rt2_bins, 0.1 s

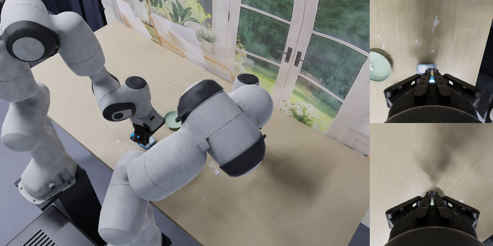R 525 -250 65, 0 1 -100, -86 -52 0, 5. L 304 42 41, 0 0 -100, -100 0 0, 9. Camera -221 -588 1122, 50 40 -77, 62 -78 0

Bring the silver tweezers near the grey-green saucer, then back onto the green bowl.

0 128 128 128 128 128 128 255 128 128 128 128 128 128 248
